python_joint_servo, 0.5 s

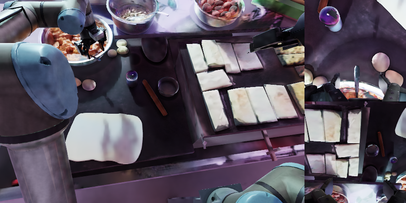R joints -70 -54 -113 -77 81 17, 376 -362 713, 45 1 -89, -2 100 0, 88. L joints -93 -132 -74 -68 86 -40, 710 114 349, -7 -5 -100, -60 80 0, 72. Camera 89 2 1056, 43 -14 -89, -15 -99 8
right.servo_j([-1.227, -0.941, -1.973, -1.351, 1.417, 0.297])
right.gripper.move(0.088)
left.servo_j([-1.630, -2.303, -1.293, -1.183, 1.507, -0.695])
left.gripper.move(0.072)

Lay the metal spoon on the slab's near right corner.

left.servo_j([-1.634, -2.345, -1.315, -1.118, 1.507, -0.707])
left.gripper.move(0.040)
